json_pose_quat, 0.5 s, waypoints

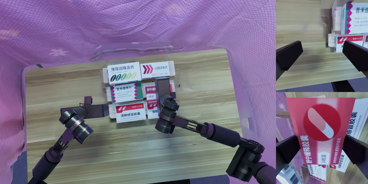R 505 -76 140, 31 0 -95, -95 -1 -31, 72. L 466 197 167, 19 -11 -97, -2 -99 11, 80. Camera 323 35 1099, 21 -2 -98, -10 -99 0
{"right": {"position": [0.505, -0.076, 0.140], "rotation": [0.112, -0.700, 0.696, -0.110], "gripper": 0.072}, "left": {"position": [0.466, 0.197, 0.167], "rotation": [0.055, 0.994, -0.007, 0.098], "gripper": 0.080}}

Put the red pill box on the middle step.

{"right": {"position": [0.519, -0.078, 0.126]}, "left": {"position": [0.464, 0.195, 0.164], "rotation": [0.055, 0.994, -0.008, 0.096]}}
